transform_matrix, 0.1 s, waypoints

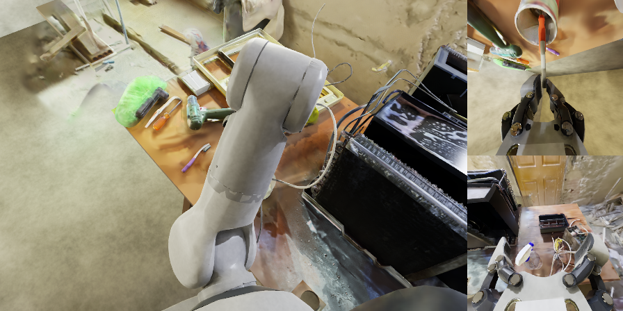R 457 -349 401, 93 26 -27, 26 -96 -1, 126. L 166 603 175, -46 32 -83, -38 -91 -13, 7. Camera -22 79 865, 20 52 -83, 93 -36 0
right matrix: 0.259 0.264 0.929 0.457 0.065 -0.964 0.256 -0.349 0.964 -0.006 -0.267 0.401; gripper: 0.126
left matrix: 0.800 -0.383 -0.463 0.166 -0.255 -0.914 0.315 0.603 -0.544 -0.134 -0.829 0.175; gripper: 0.007

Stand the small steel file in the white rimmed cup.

left matrix: 0.786 -0.393 -0.477 0.172 -0.253 -0.909 0.332 0.605 -0.564 -0.141 -0.814 0.170; gripper: 0.000
